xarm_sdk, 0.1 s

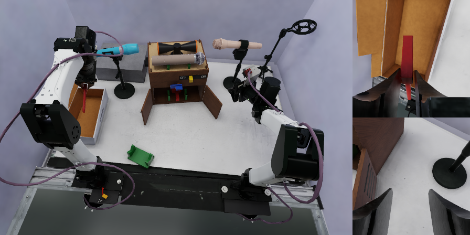R 420 -256 178, 84 48 -24, 52 -85 10, 46. L 325 384 239, 34 40 -85, 22 -91 -34, 14. Camera -188 -13 849, 53 2 -85, 7 -100 2
right.set_servo_cartesian([419.7, -255.6, 178.3, 157.9, -74.8, 52.6])
right.set_gripper_position(451)
left.set_servo_cartesian([324.6, 384.2, 239.0, -158.1, -23.4, 4.7])
left.set_gripper_position(137)

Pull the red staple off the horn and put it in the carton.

right.set_gripper_position(453)
left.set_servo_cartesian([303.2, 407.5, 218.2, -162.7, -12.5, 7.2])
left.set_gripper_position(0)
